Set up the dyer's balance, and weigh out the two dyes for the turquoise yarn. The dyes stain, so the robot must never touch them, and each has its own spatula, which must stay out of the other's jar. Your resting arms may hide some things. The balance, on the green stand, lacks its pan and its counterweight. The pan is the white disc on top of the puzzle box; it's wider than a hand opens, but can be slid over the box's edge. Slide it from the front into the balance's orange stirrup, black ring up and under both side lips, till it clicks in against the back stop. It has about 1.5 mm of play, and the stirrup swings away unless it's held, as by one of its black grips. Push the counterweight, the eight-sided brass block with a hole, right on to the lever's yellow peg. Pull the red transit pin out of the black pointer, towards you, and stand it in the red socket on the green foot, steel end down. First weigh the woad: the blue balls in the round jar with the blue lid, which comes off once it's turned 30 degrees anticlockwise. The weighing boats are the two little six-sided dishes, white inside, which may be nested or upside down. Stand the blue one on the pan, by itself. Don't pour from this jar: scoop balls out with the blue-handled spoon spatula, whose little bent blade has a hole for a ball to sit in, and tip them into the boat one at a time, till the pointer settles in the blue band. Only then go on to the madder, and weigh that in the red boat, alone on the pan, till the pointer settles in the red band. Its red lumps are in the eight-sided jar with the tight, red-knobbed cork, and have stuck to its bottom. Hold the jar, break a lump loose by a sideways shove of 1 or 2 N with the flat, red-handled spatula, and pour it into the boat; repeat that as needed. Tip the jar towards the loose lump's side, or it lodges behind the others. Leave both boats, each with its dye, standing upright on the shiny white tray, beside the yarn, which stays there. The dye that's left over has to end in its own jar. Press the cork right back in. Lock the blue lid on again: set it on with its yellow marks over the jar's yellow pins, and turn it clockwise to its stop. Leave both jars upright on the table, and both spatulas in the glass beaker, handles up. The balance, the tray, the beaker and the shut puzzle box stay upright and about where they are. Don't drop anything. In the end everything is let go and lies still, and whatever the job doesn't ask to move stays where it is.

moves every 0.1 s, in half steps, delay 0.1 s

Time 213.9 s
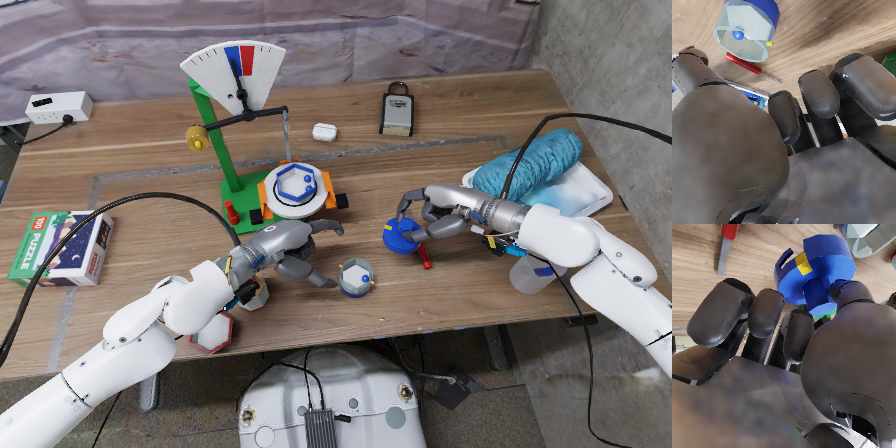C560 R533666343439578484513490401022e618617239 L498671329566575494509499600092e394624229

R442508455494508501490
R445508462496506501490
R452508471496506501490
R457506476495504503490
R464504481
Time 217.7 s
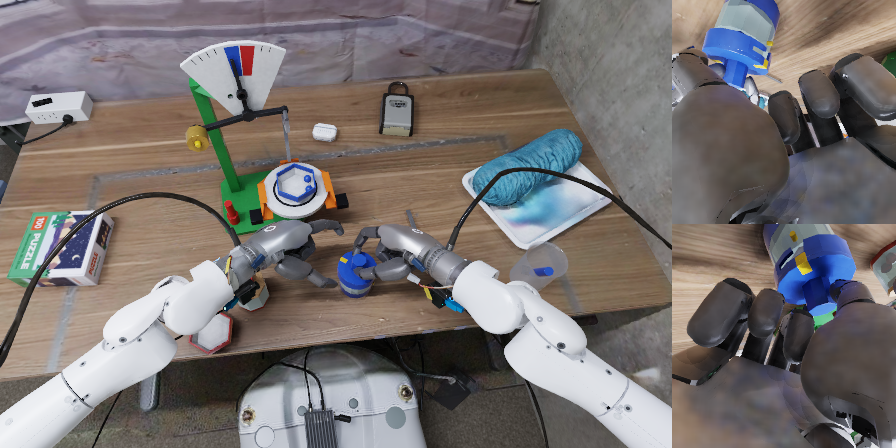C560 R511674329438578492499489401022e613624230 L498671329566575494509499600092e394624229

R497506493507500495490
R497506493507498495490
R497506493507498495490
R497504493509500495490
R497504493507500497490
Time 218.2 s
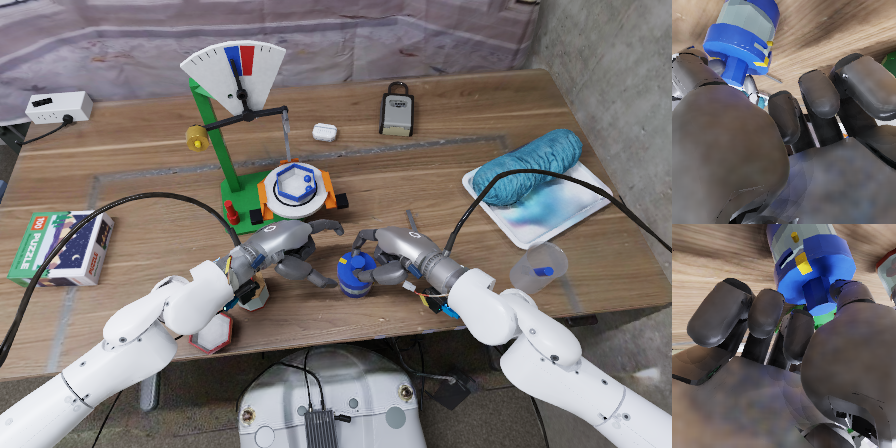C560 R510674328442581498498496400022e613624229 L498671329566575494509499600092e394624229

R497506492507498497490
R499510494
R501514496
R502520498
R504520499
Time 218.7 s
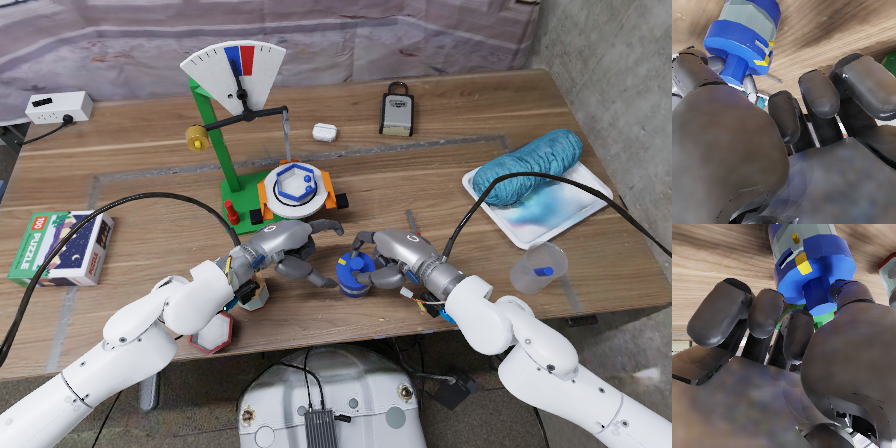C560 R510675328443582501499500400022e613624228 L498671329566575494509499600092e394624229

R502516502
R502514502
R502510502
R502506502
R502506502
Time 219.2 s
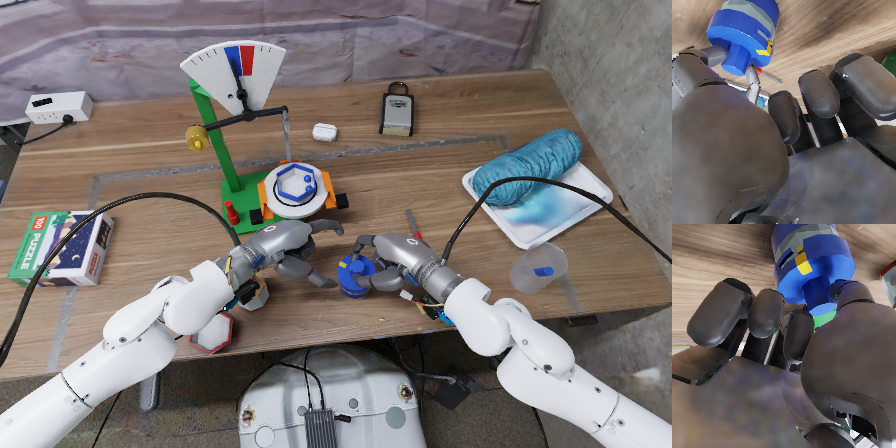C560 R510678328443582501499500400022e613624228 L498671329566575494509499600092e394624229

R502506500
R502506500
R502506500
R502506500
R502506500
R502506500
R502506500
R502506500 L498494498500494500500
R502506500 L499486494500488500500
R502504500 L500476484500476500500
R504504499 L501470476500468500500
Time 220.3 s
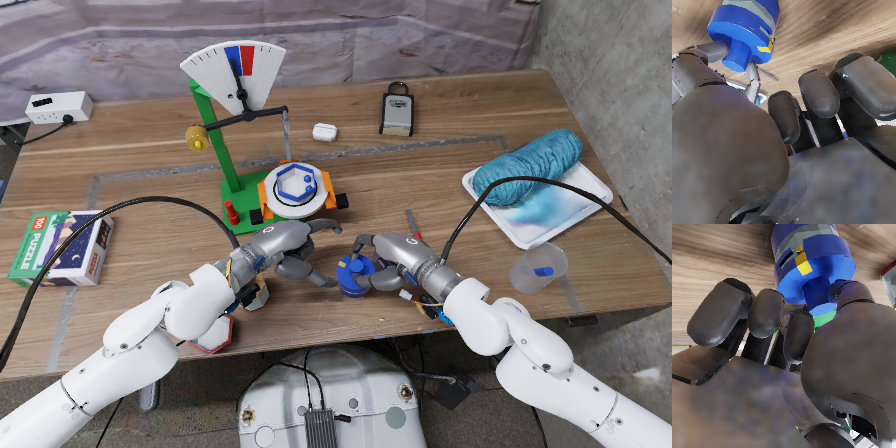C560 R510678328443582501499500400022e612624228 L497669329566575499502499600092e395625226

R504504499 L505486466498464498500
R502504500 L507504467498462498500
R502504498 L507524463496460497500
R504504499 L512532461497462495500
R504504501 L512548459497462495500
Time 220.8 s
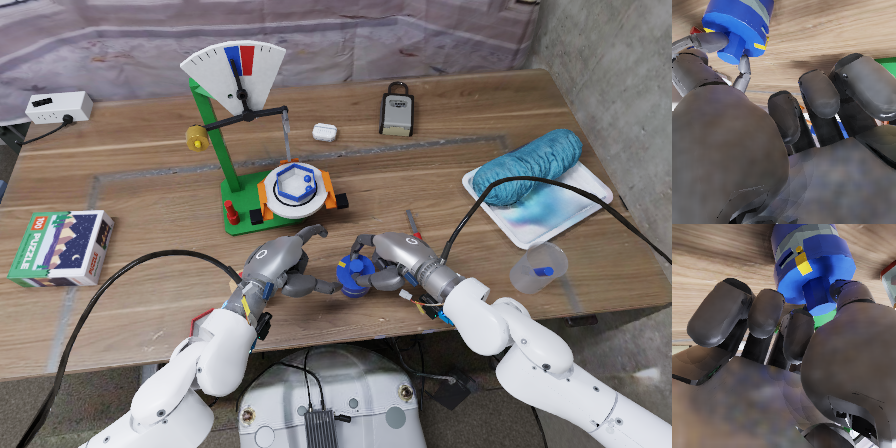C560 R510678328443582501499500400022e612624228 L496668325562575523468498595092e402631215

R502504498 L512560461496462497500
R502504498 L513576464494466499500
R504504501 L513584467494468499500
R504504501 L509566477496478499500
R504504499 L521552493496488499500
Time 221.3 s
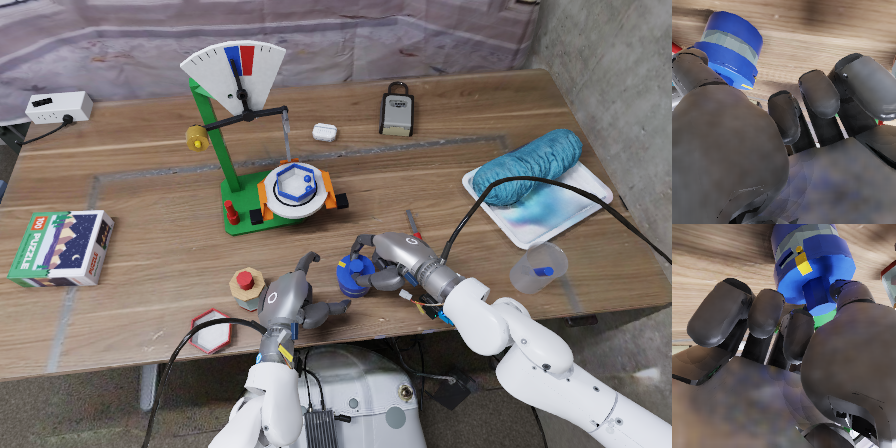C560 R510678328443582501499500400022e612624228 L497682319554574540441499581092e420641204

R504504499 L529540512498490500500
R502504498 L523524511
R502504498 L522514515
R504504501 L521512521
R504504501 L525510522
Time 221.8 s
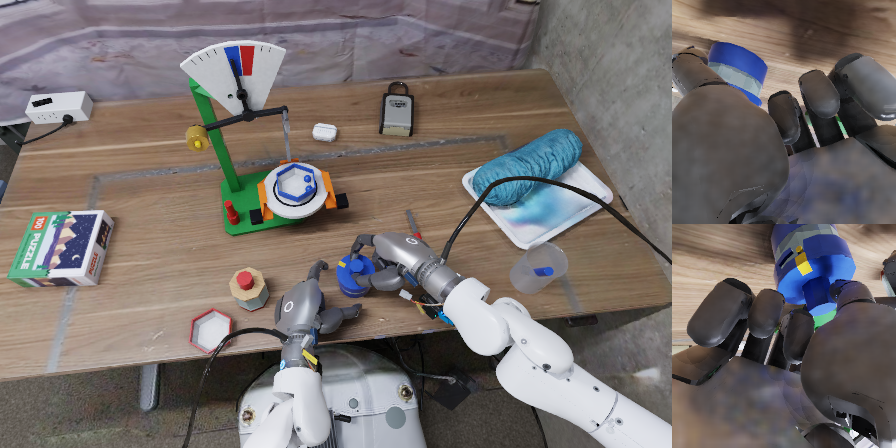C560 R510678328443582501499500400022e612624228 L502690321551575542436501577092e430645204

R504504499 L520508519
R502504498 L516504516
R502506498 L514504514
R504504501 L512504512
R504504501 L511504510
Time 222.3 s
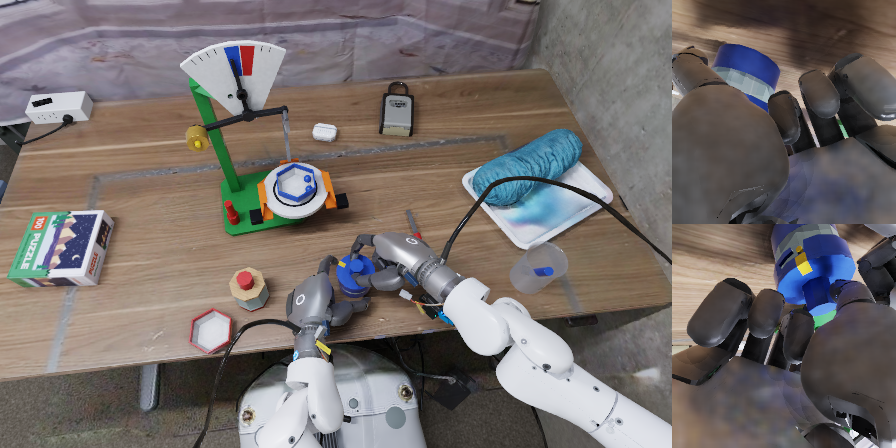C560 R510678328443582501499500400022e612624228 L506692324551575542436500577092e434646208

R504504499 L511504510
R504504499 L513504510
R502506498 L509502507502500500460
R502506498 L503498505502500500460
R504504501 L500500502500500500460
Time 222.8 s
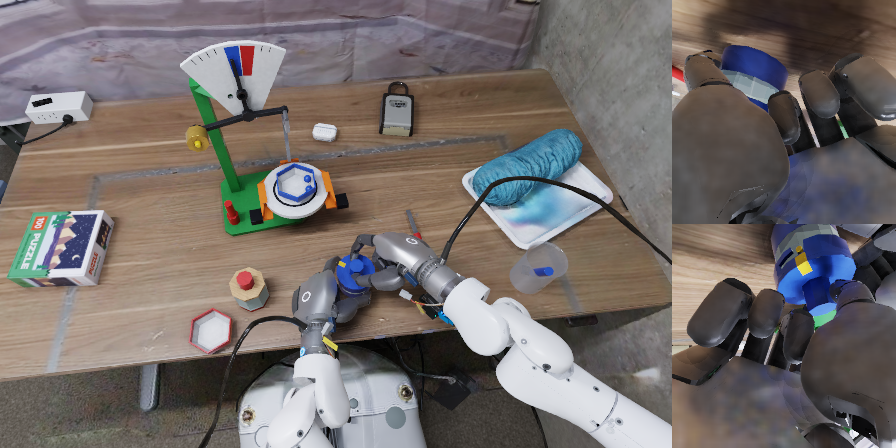C560 R510678328443582501499501400022e612624228 L509692326551574543436500577066e436647210

R504504499 L500500502500500500460
R502506498 L500500502500500500460
R502506498 L500500502500500500460
R504506499
R504504499
R502504498
R502506498
R502506498
R502506498
R502506498
R502506498
R502504498
R502504498
R502504498
R502504498
R502504498
R502504498
R502504498500504498490
R502504498500508498490
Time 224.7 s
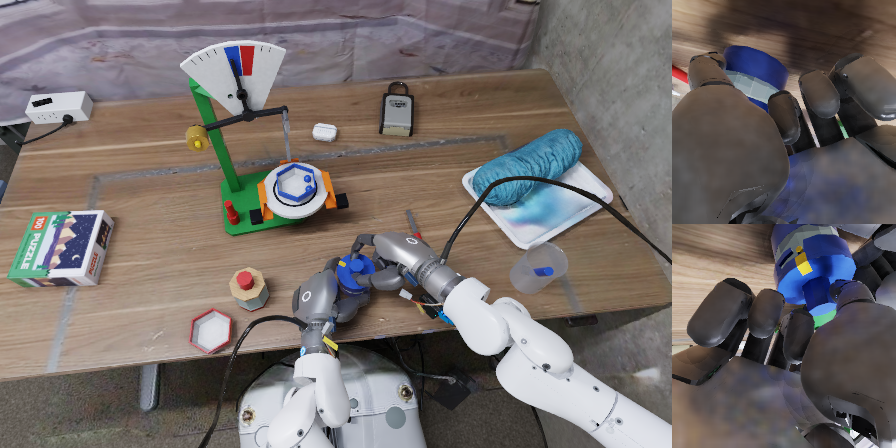C560 R510678328443582501499501400022e612625228 L509692326551574543436500577063e436647210

R500502498500518500490
R500502498500526500490
R500502498500530500490
R499502496498530500490
R499502496498530500490
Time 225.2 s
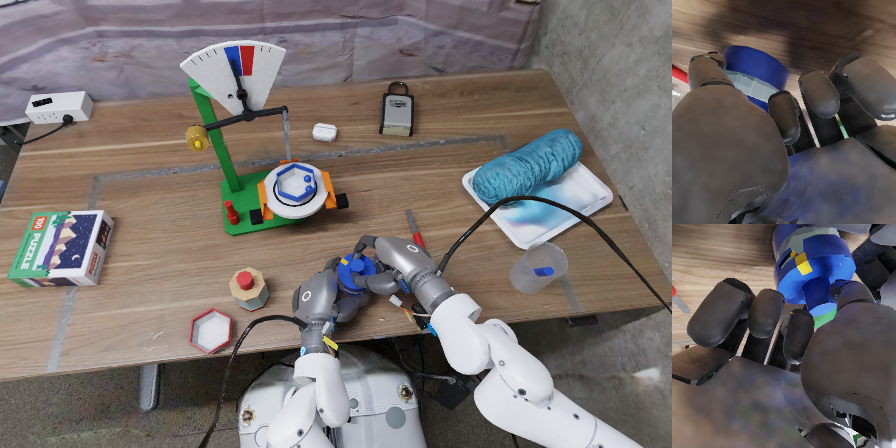C560 R510678328444582512481501402022e606630223 L509692326551574543436500577063e436647210

R498502498500530500490
R498502498500526500490
R498504498500522500490
R498504498498522502490
R498504498498522502490
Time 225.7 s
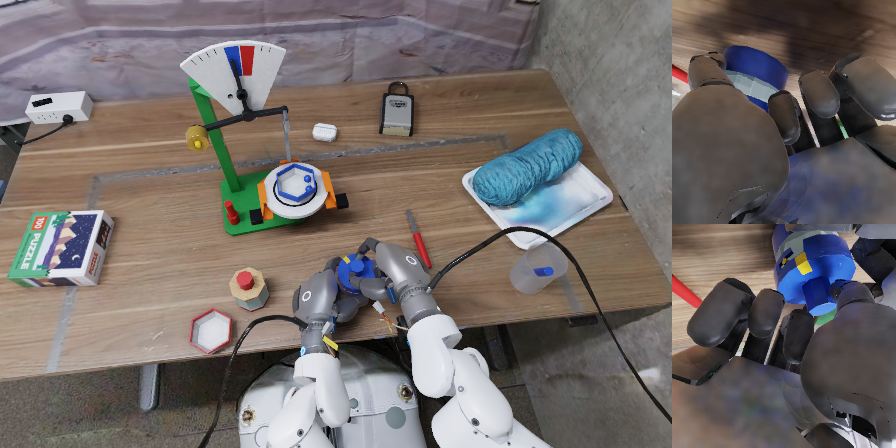C560 R510678328449582524459501409022e595637218 L509692326551574543436500577063e436647210

R498502498500520500490
R498502498500520500490
R498504500498520500490
R498504500498520500490
R498504500500514500490
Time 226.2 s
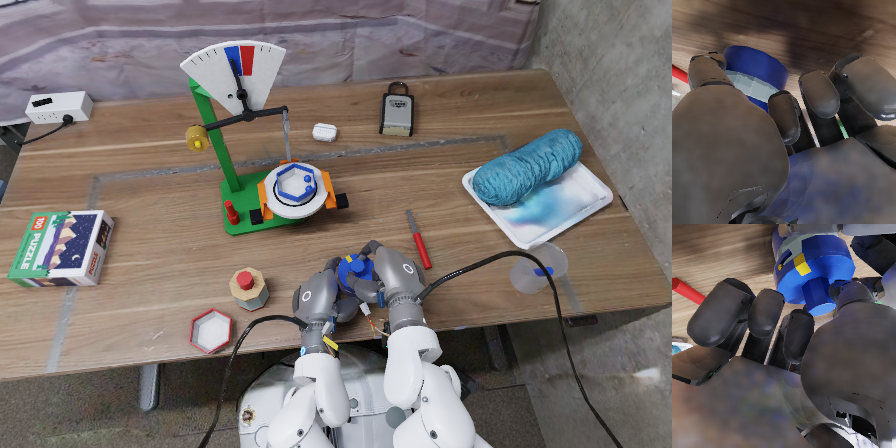C560 R510678328454582533443501418021e584642216 L509692326551574543436500577063e436647210

R498504500500510500490e465506479
Re477502480
R502504498
R504504499
R502504498
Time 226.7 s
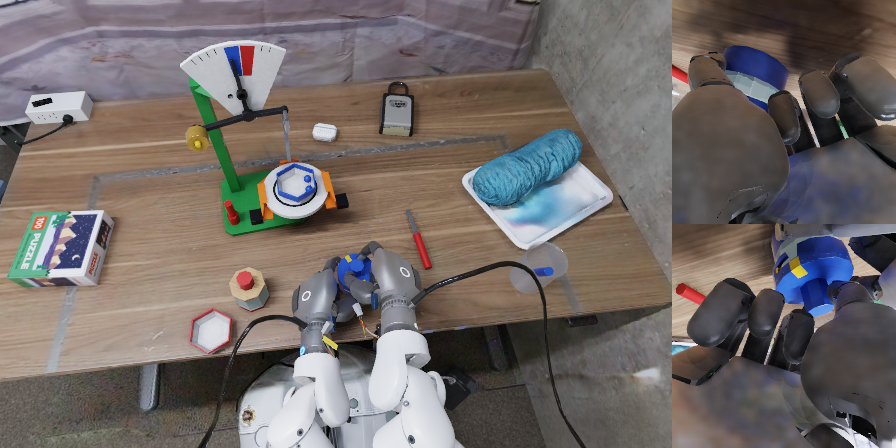C560 R510678328456582536439501421019e578643213 L508692326551574543436500577063e436647210

R502504498
R502504498
R504504499
R504504499
R502504498498500500514 L502500498500502500514
R502504498 L502500498500502500505
R504502499 L502500498500500500505
R502496502502500500491 L502498500
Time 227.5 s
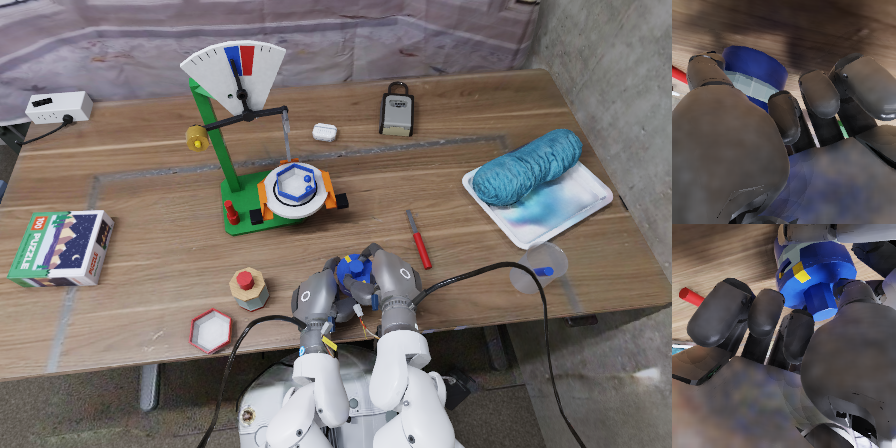C560 R510679327456583534439500421028e578643213 L508693326551575543436500577064e436647210

R499492504502500500490
R499492504
R501494504
R501494504
R501492504
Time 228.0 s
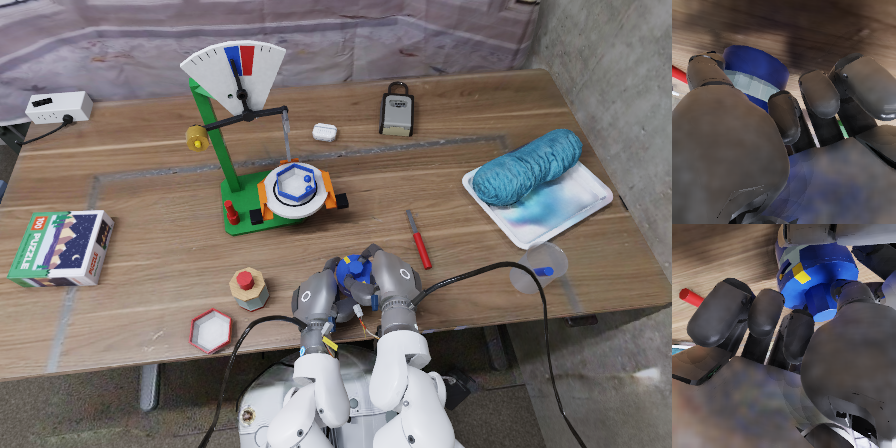C560 R510679327456583534439500421023e578643213 L508692326551575543436500577064e436647210

R501492504 L502500500500502500514
R501492504 L502500500500502500514
R501492504 L502500500500500500508
R501492504
R501494504
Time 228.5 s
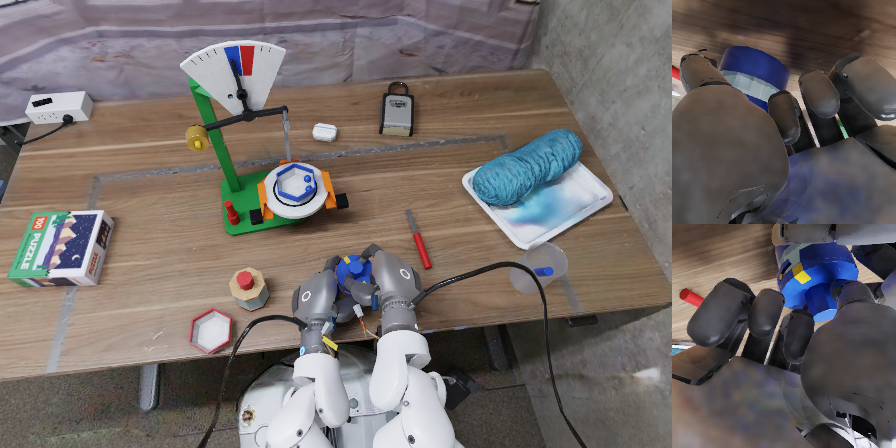C560 R510679327456583534439500421023e578643213 L509692326551575542436500577076e436647210

R499494504
R499494504
R499494504 L498498500500500500514
R499494504 L496496497500500500514
R499494504 L485480490500500500510
R499494504e489498480 L475466480
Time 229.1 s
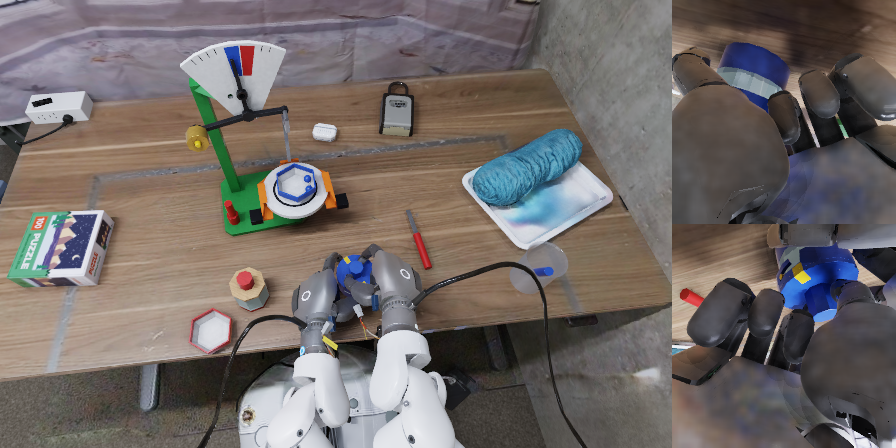C560 R510679327456583534439500421023e578643213 L508691326551575543436500577089e435647209

R499494504502500502516e485498478 L471460476
R504498501502500502516 L473460476
R506500499500500500521 L484478484
R505500495498500500515 L495492493
R514480488500500500509e501494482
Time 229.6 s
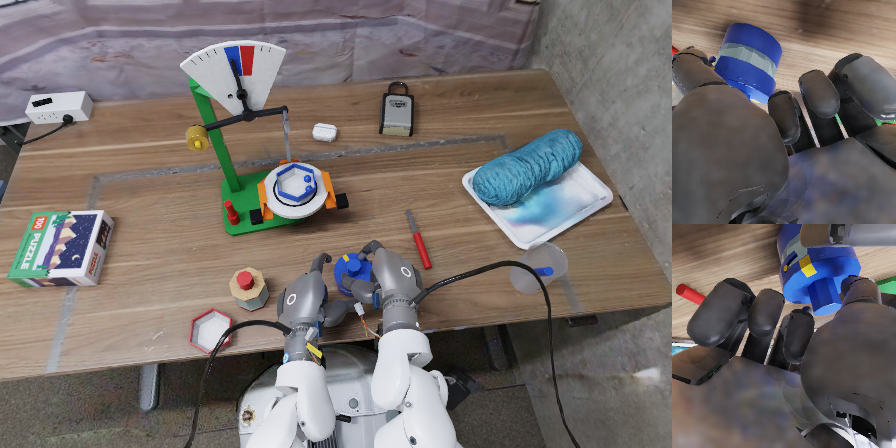C560 R510678328455582535439501421043e577643211 L503684322551574543436500577091e430645206

R521464481e508490473
R523450483500494498500
R520444491498488498500
R502438514503476496500
R487436534505464495500e557492555
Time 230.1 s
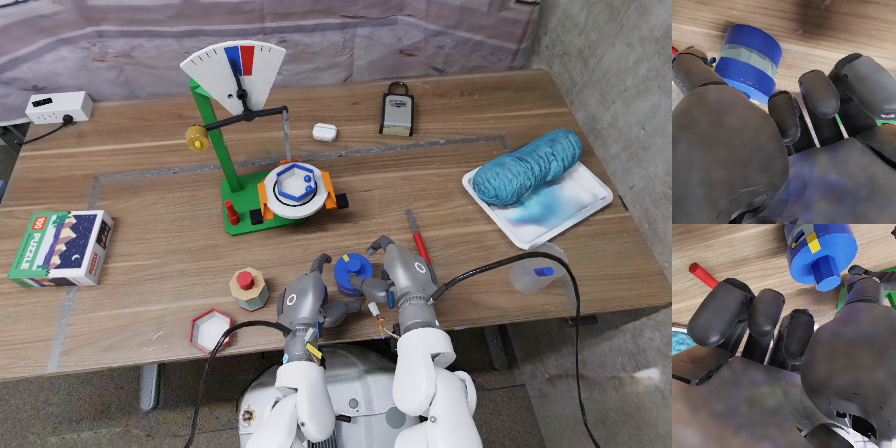C560 R513668325454583531445501417048e583641211 L503684321551575543436500577091e430645206

R484436544507460493500e557488567
R491436549507462493500
R489442549505462493500
R488442553505462493500
R486448555505462491510
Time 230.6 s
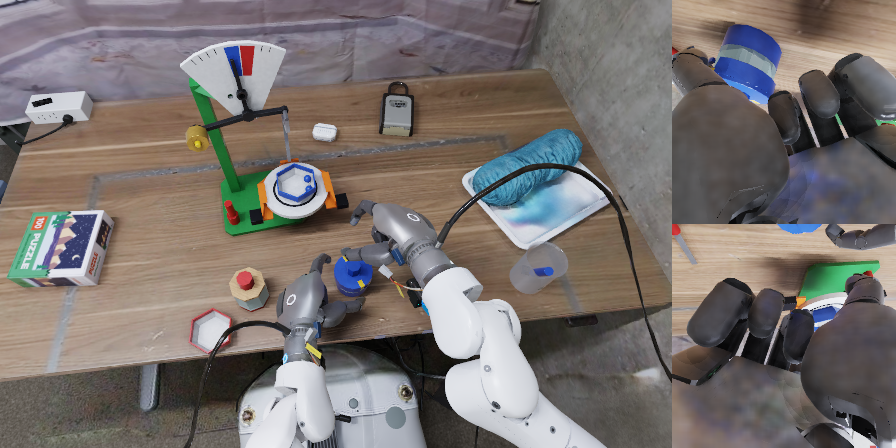C560 R507654334449584516477504403048e596637228 L503684321551575543436500577091e430645206

R488456559506464489510
R486464559504464486516
R485468561504464486512
R481472562502462486518
R481476564502462484513
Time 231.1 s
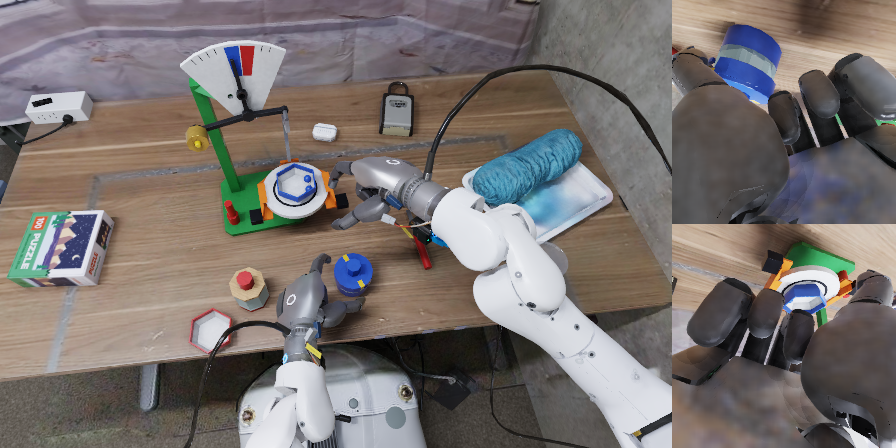C560 R502646345454589500512506401070e601631251 L503684321551575543436500577091e430645206

R476486565502464484516
R473494563502464484511
R471512562503466482509
R469522564502468484505
R477522545502478488500
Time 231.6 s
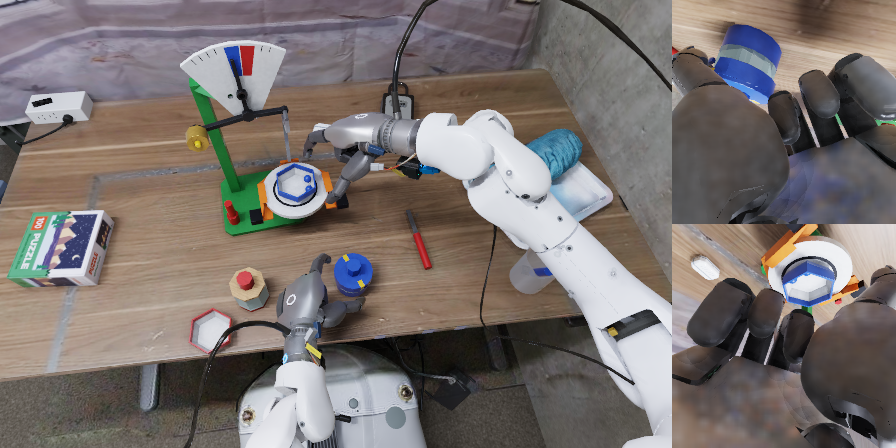C560 R495646360469595490543505410090e597622275 L503684321551575543436500577092e430645206

R481522536501484490500
R482526530501484492500
R484526528501486492500
R488522525501488492500
R489516519501490494500
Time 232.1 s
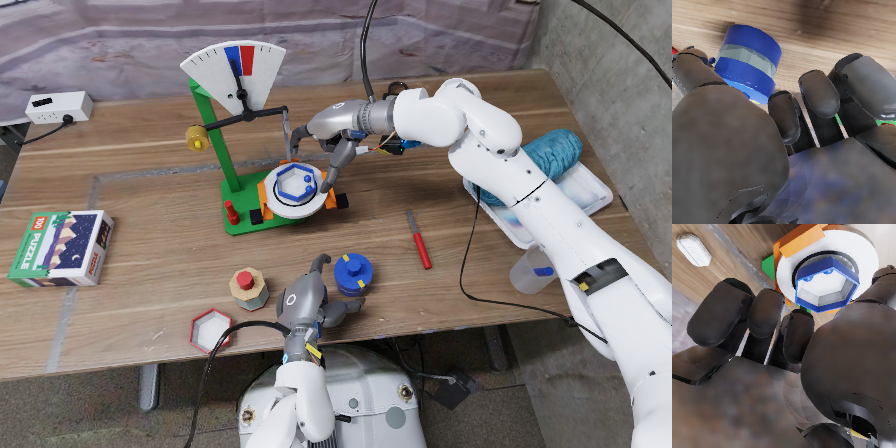C560 R491651368478597488556502417091e589617288 L503684321551575543436500577092e430645206

R492512515501494496500
R494512513500496498500
R494512511500494498500
R494512511501494496500
R494510511501494496500
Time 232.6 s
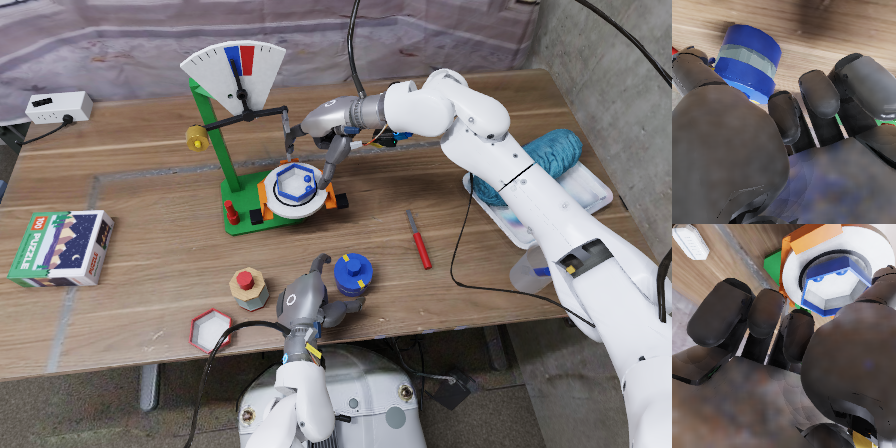C560 R489654372482597487561501421091e584614292 L503684321551575543436500577092e430645206

R495508507
R497506504
R498504500
hold
hold
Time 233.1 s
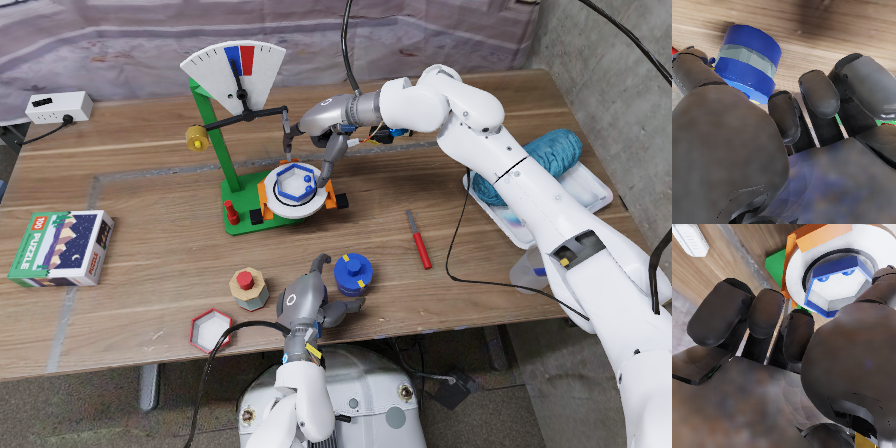C560 R488655373483598487563501422091e582613294 L503684321551575543436500577092e430645206

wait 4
R493512495
R483522492
R480528485
R482526485
R486520488
R487516490
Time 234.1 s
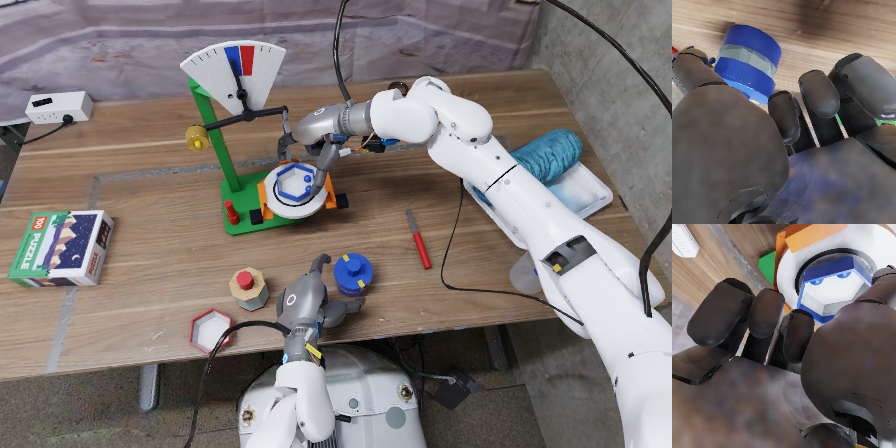C560 R485659371483598487562501422091e581615293 L503684321551575543436500577092e430645206

R489514490
R493510493
R493510493
R493512493
R493514491
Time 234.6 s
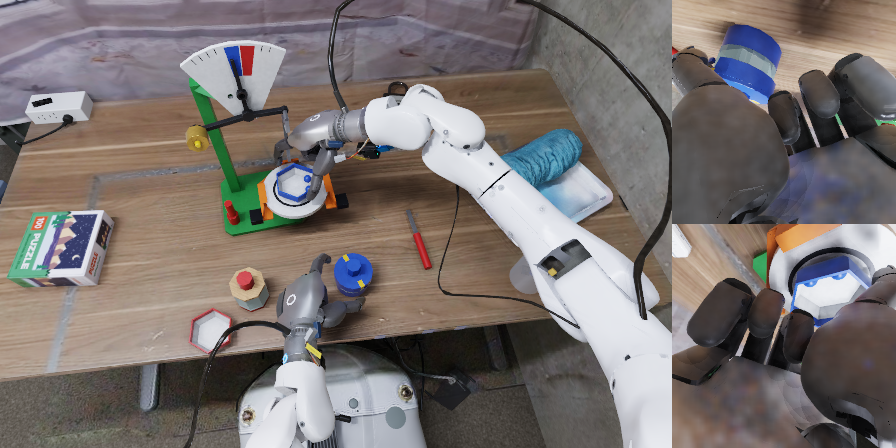C560 R483662370483598488562501422091e580616293 L503684321551575543436500577092e430645206

R495510493500500500460
R497504495500500500460
R499502496500500500460
R499502496498498500460
R500502498498498500460
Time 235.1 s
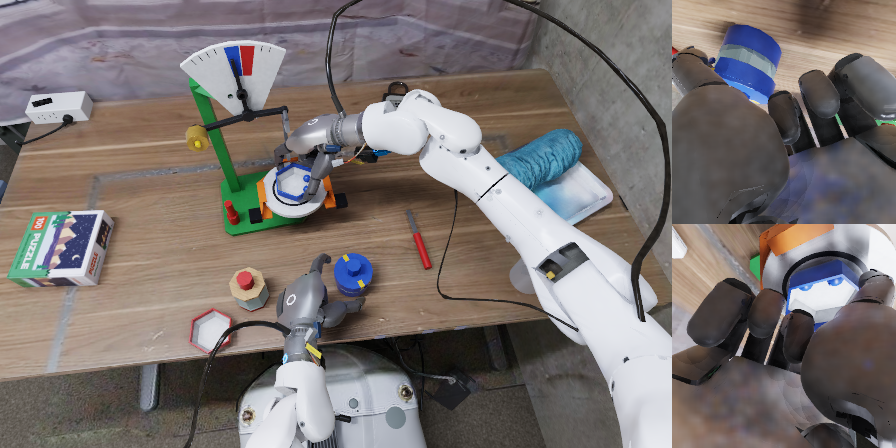C560 R482663369483598487563501422072e580617292 L503684321551575543436500577092e430645206

hold
hold
hold
hold
hold
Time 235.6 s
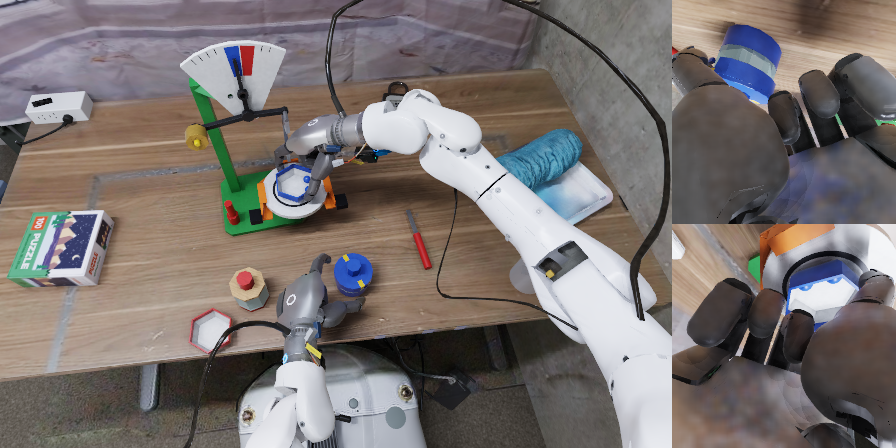C560 R482663369483598487563500422072e579617292 L503684321551575543436500577092e430645206

hold
hold
R501488496
R501478494
R506460487
R513450482502502500490
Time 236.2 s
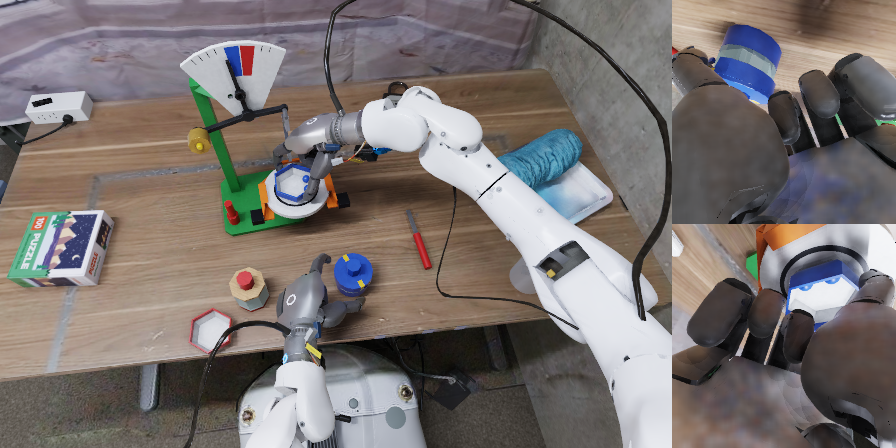C560 R482661368484598486563500423072e581617292 L503684321551575543436500577092e430645206

R520456460
R526466443
R523484455
R525494455
R532496444
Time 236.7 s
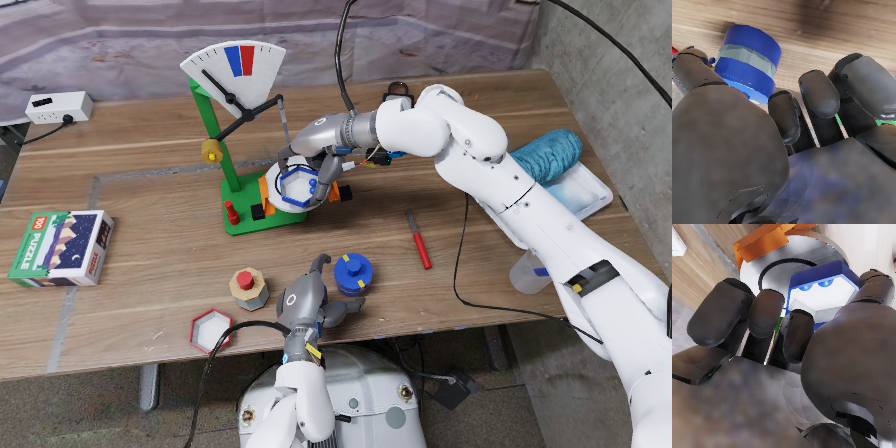C560 R487652358484598487563500422072e589618286 L503684321551575543436500577092e430645206

R536498434
R545504442500506500490
R554506449500510500490
R555508455500510498490
R562512464500514500490
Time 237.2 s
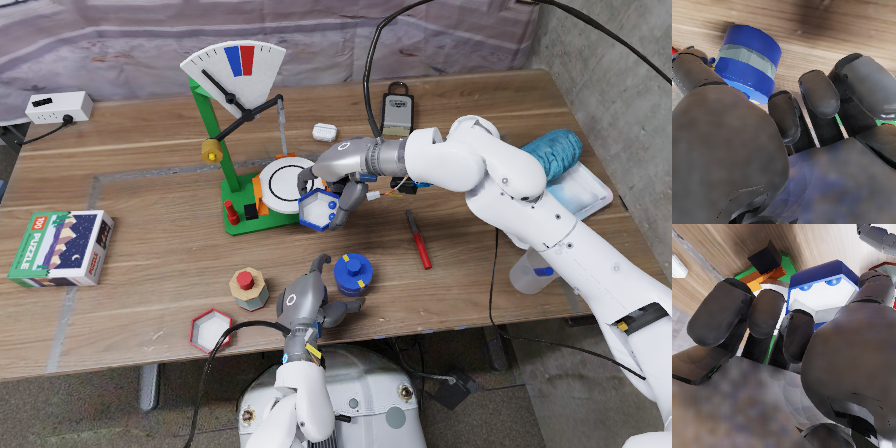C560 R497652345483598488560500420072e601619274 L503684321551575543436500577092e430645206

R569514471500516500490
R577520473500518498490
R549512481500512500490
R549514485498512500490
R561514486500516500490
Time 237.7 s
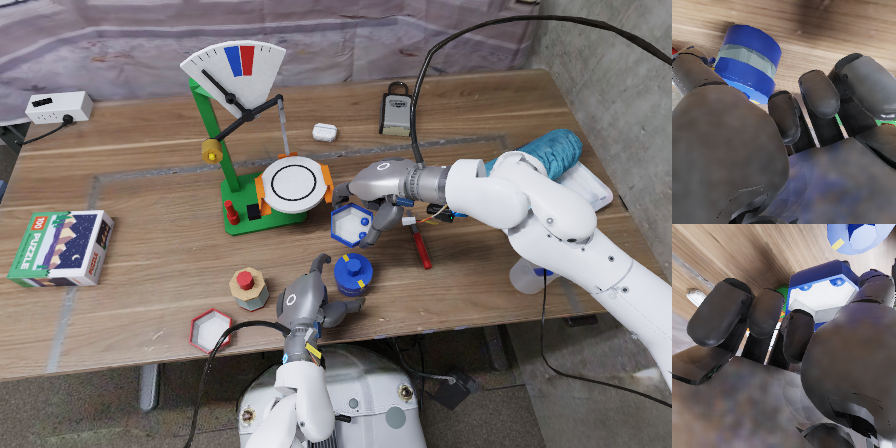C560 R511655339482598490550500413072e612616260 L503684321551575543436500577092e430645206

R575518484500520498490e548460434
R553514485500514498490e533470454
R554514490500514498490
R564514493500516500490
R578520495498520500490
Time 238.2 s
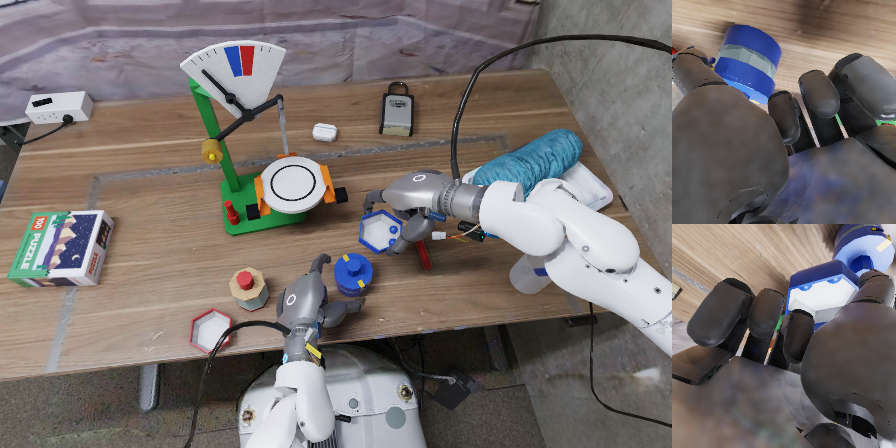C560 R525658337481598493537501407072e620611248 L503684321551575543436500577092e430645206

R551514495498514500490
R553514499500514500490
R562514505500518500490
R578520507500522498490
R554514506500514498490
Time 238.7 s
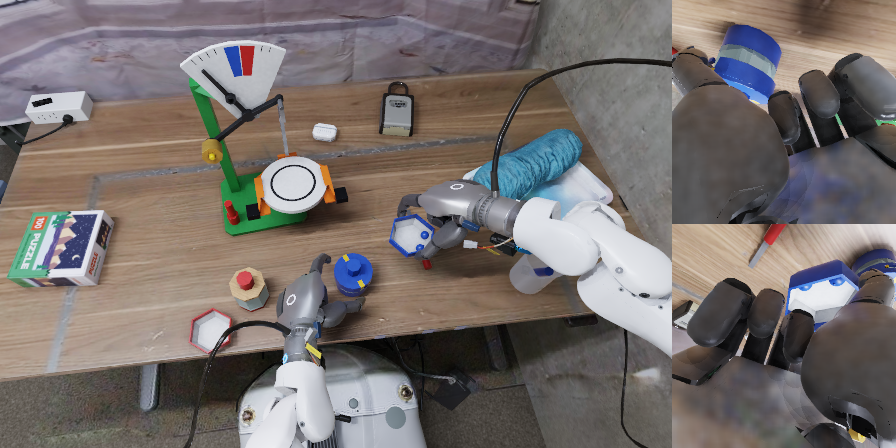C560 R540662337480598495524500403072e622609236 L503684321551575543436500577092e430645206

R553514508500514500490
R561514511500518500490
R577520513500522500490
R553512508500514500490
R555512508500514500490
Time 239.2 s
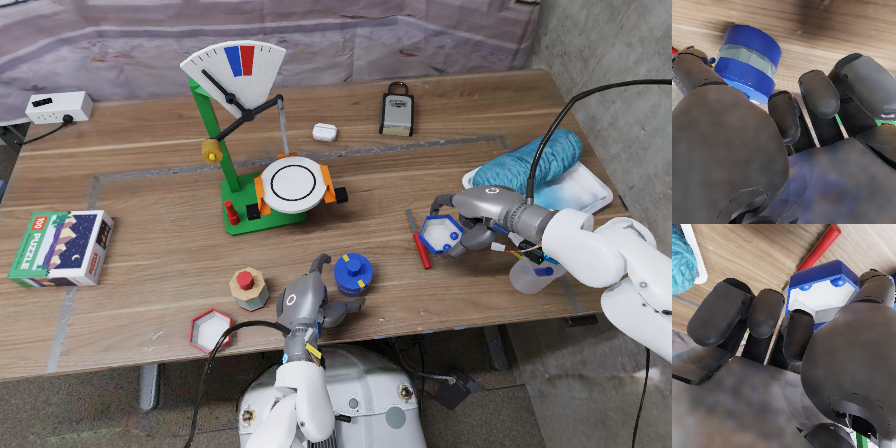C560 R554666340479598498510500400072e622610228 L503684321551575543436500577092e430645206

R563514511500518500490
R577520513500522498490
R553512510500516498490
R553512512500514500490
R562514515500518500490
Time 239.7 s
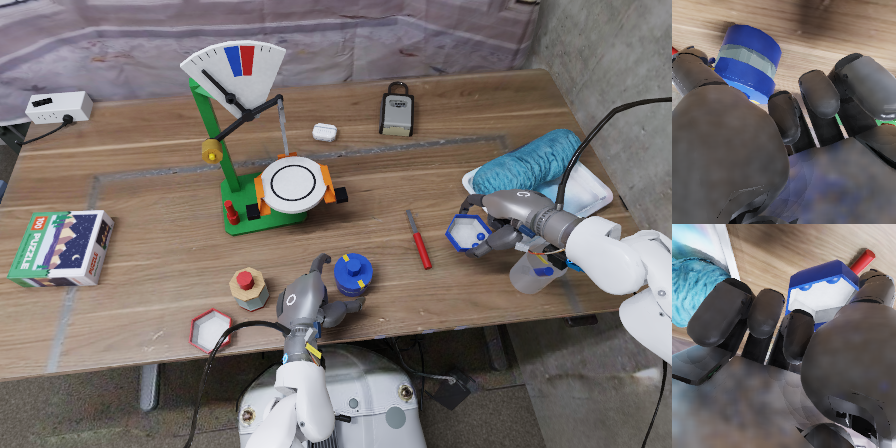C560 R567669342479598501496500400072e621611223 L503684321551575543436500577092e430645206

R576518517500522500490
R549510511500514500490
R550510515500514498490
R559512523500516498490
R573516529502520500490
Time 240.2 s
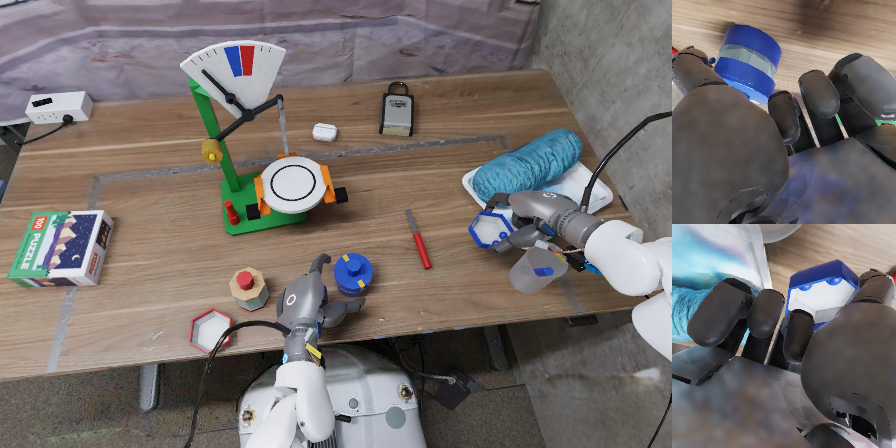C560 R581673345480598503483499401072e620613221 L503684321551575543436500577092e430645206

R570514532502520500490
R570514534500522500490
R566512536500520500490
R561512537502518500490
R561514539502518498490
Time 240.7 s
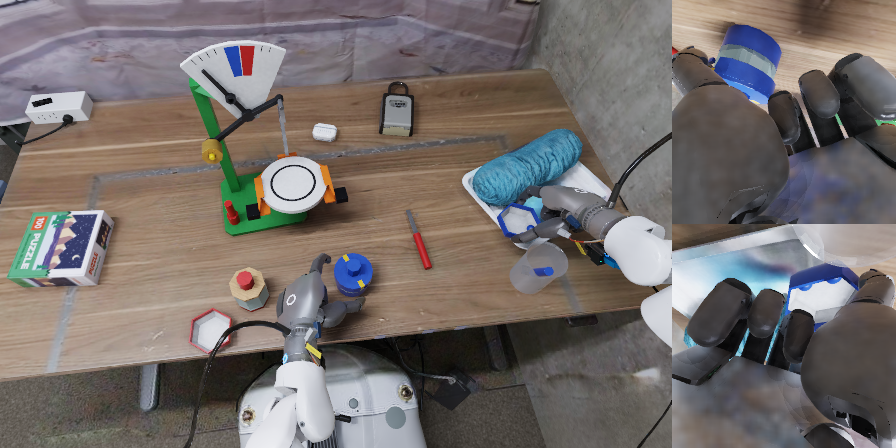C560 R598677353480598507466500406072e619615224 L503684321551575543436500577092e430645206

R559514541500518498490
R553510538500516500490
R544506533502514500490
R535506525502510500490
R527506520500508500490e503496519
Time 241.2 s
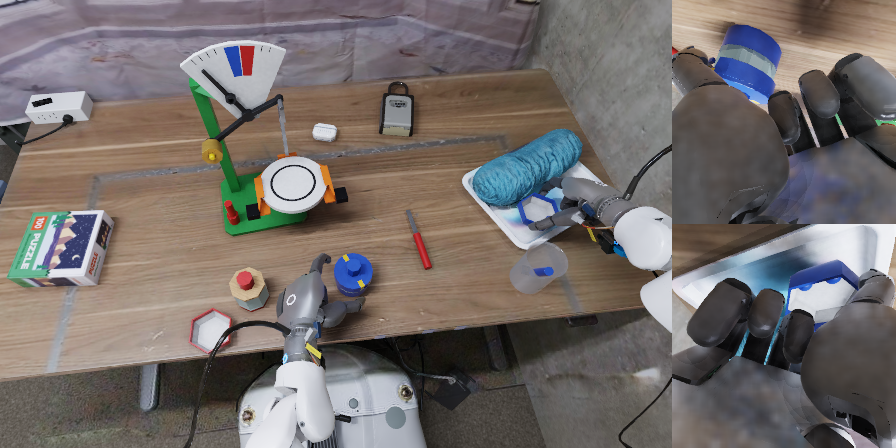C560 R611680361481598510454500411072e618617230 L503684321551575543436500577092e430645206

R524504518500506498490
R518500515500506498490
R515502510
R515500510500504500490
R515500510
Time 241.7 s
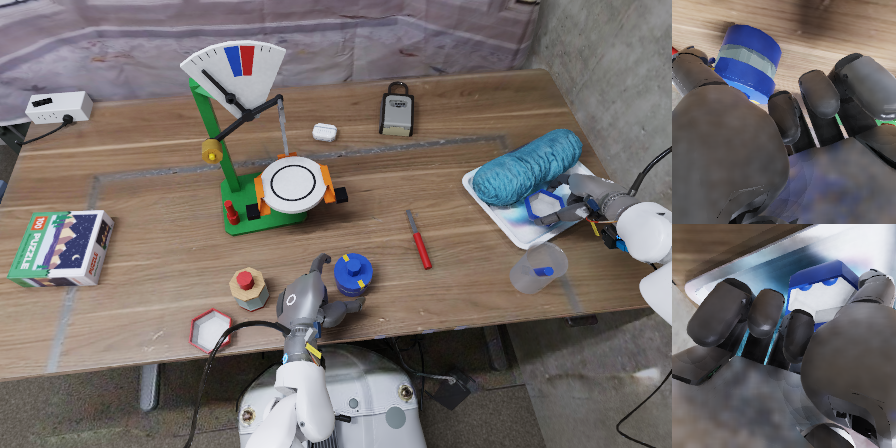C560 R615681364482598510449500414072e618616233 L503684321551575543436500577092e430645206

R512500512500504498490
R513500510
R507498507
R503498505
R500498502
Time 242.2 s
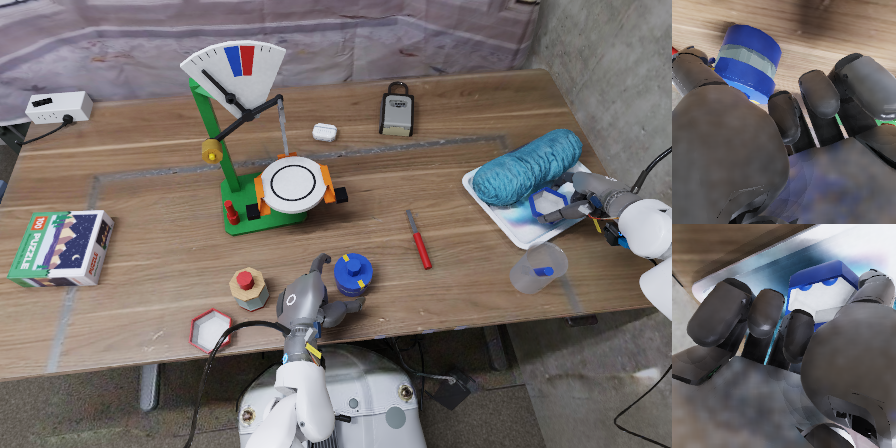C560 R618682366483598511447500415072e618617235 L503684321551575543436500577092e430645206

hold
R502498502
R502498502
R502498500
R502496500
R502496502
R502496502
hold
R502498500
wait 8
R498508500
R494518499502498500490
R492530499
R494532497500496502490
R494528497
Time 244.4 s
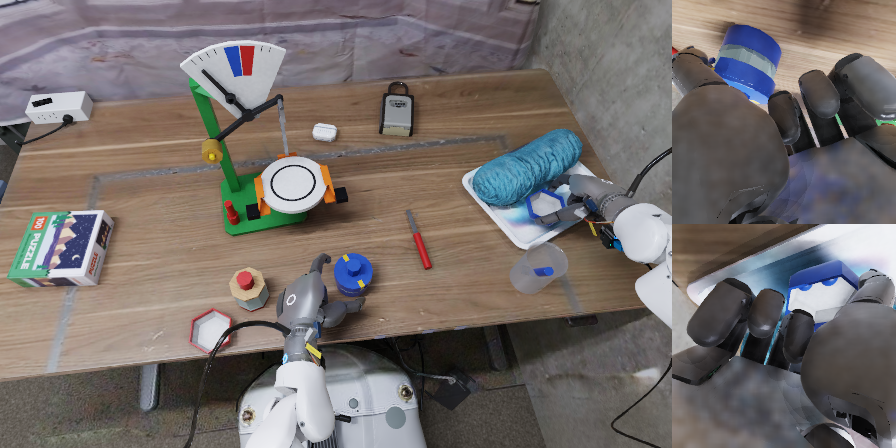C560 R617685366483598512449501414072e618617235 L503684321551575543436500577092e430645206

R496518499
R496518499
R498516502
R498518500
R498518500
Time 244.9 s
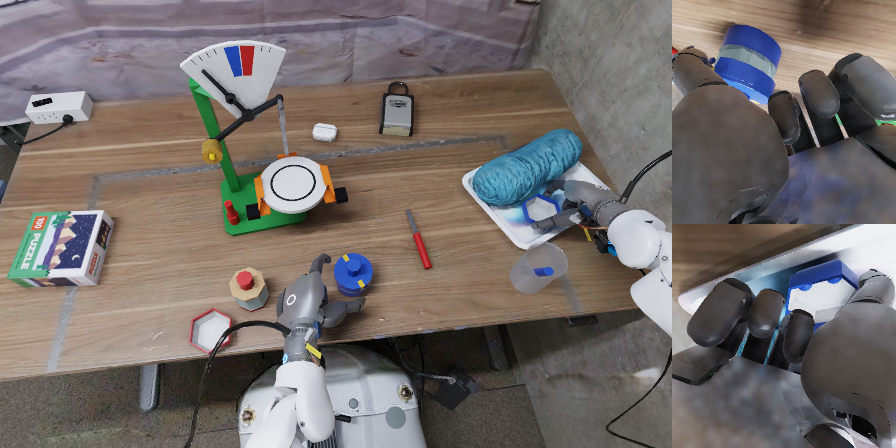C560 R617689366483598512449501414072e617619235 L503684321551575543436500577092e430645206

R498514500
R498508500
R498504502
R498502502500500500515
R498502500500500500515
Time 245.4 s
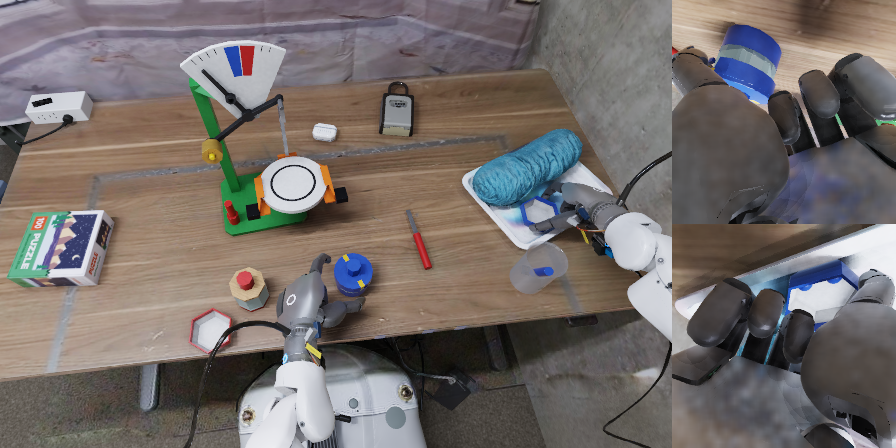C560 R617691366483598511449501414072e616619236 L503684321551575543436500577092e430645206

R498502500500500500515
R496502499
R498502500
R496504499
R498504500
R498504500
hold
R498504500
R498504498
hold
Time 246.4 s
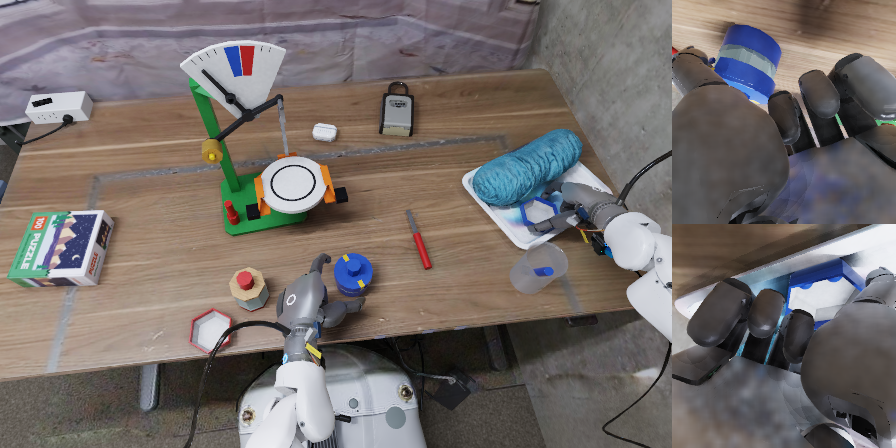C560 R617691366483598512449501414082e616619236 L503684321551575543436500577092e429645205

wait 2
R498492500 L488490496
R498484498 L477482493
R498464500 L450462483500502502500
R498450500 L431446476497504504500
R500452502 L426442477
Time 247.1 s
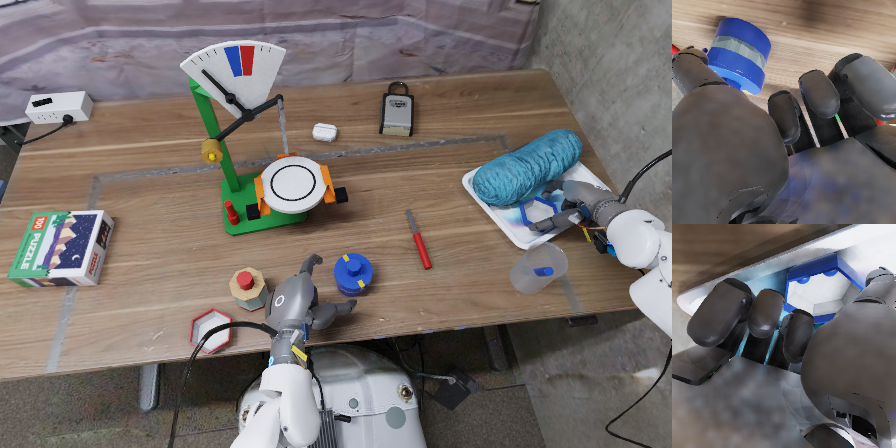C560 R616687365482598511449501414082e617618235 L497680319551576541437500578092e424643203

R502466500 L434444480500502502500
R502476498 L441454477
R500484498 L462470486
R500490500 L460476486499502504500
L447476478
